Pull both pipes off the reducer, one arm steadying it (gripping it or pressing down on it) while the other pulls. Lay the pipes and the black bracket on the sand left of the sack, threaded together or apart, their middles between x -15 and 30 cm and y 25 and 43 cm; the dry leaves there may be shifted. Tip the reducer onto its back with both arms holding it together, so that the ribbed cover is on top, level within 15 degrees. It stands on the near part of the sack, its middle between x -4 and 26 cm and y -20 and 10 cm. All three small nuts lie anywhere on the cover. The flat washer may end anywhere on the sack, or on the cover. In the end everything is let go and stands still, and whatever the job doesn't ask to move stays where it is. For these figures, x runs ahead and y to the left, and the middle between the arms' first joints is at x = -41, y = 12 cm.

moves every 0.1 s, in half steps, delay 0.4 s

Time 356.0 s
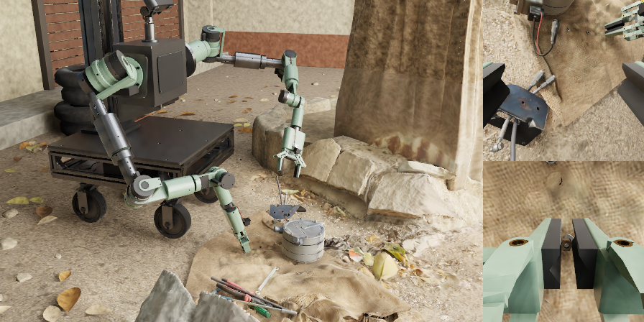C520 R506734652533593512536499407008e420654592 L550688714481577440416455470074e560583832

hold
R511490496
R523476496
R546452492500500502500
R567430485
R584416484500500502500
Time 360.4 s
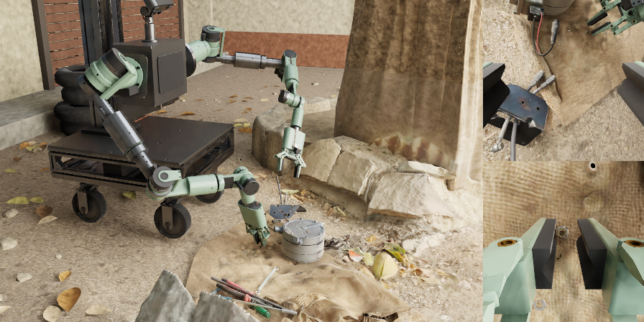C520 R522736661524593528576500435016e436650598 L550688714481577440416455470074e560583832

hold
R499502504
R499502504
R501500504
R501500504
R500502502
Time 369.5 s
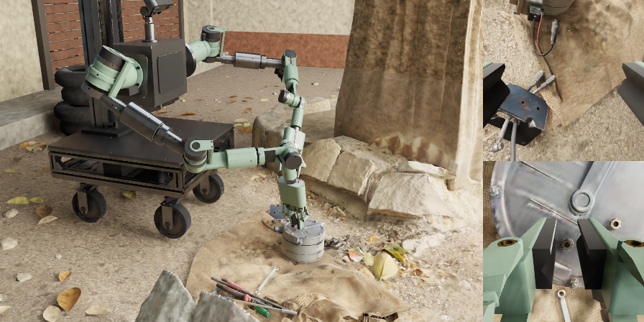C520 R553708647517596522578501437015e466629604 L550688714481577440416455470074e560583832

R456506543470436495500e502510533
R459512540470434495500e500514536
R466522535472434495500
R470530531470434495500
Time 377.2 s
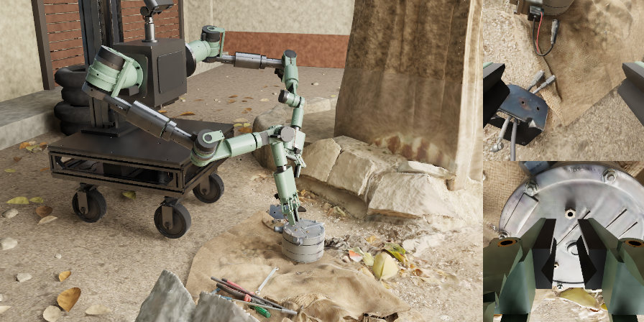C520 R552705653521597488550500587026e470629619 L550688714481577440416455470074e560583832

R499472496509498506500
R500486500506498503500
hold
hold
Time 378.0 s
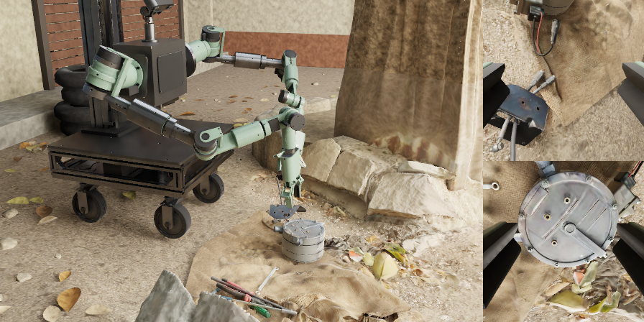C520 R551689651511599505545490589066e473623613 L550688714481577440416455470074e560583832

hold
hold
hold
hold
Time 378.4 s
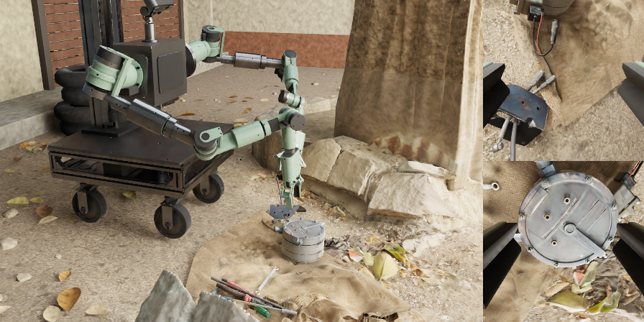C520 R551689651511599506545490589066e473623613 L550688714481577440416455470074e560583832

hold
hold
hold
hold
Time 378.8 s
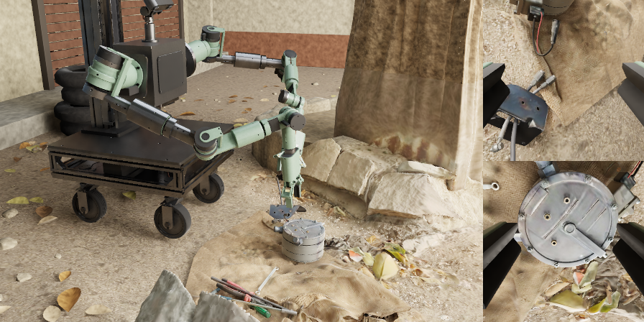C520 R551689651511599506544490589066e473623613 L550688714481577440416455470074e560583832

done
